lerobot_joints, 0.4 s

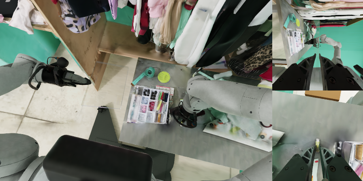R joints -159 48 117 -111 -25 -36 37, 262 -226 5, -23 -5 -97, -18 98 0, 11. L joints 63 -6 -27 -95 -103 53 -68, 291 194 201, 3 -100 -7, 0 -7 100, 15. Camera 105 -40 767, 32 7 -94, 23 -97 0
{"right_j1.pos": -159.1, "right_j2.pos": 48.4, "right_j3.pos": 117.4, "right_j4.pos": -111.1, "right_j5.pos": -25.4, "right_j6.pos": -36.0, "right_j7.pos": 37.5, "right_grip.pos": 14, "left_j1.pos": 63.0, "left_j2.pos": -5.6, "left_j3.pos": -26.9, "left_j4.pos": -94.5, "left_j5.pos": -103.3, "left_j6.pos": 52.8, "left_j7.pos": -68.0, "left_grip.pos": 18}

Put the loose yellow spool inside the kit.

{"right_j1.pos": -155.0, "right_j2.pos": 52.7, "right_j3.pos": 120.5, "right_j4.pos": -115.3, "right_j5.pos": -14.5, "right_j6.pos": -32.9, "right_j7.pos": 42.7, "right_grip.pos": 9, "left_j1.pos": 63.0, "left_j2.pos": -5.6, "left_j3.pos": -26.9, "left_j4.pos": -94.5, "left_j5.pos": -103.3, "left_j6.pos": 52.8, "left_j7.pos": -68.0, "left_grip.pos": 0}
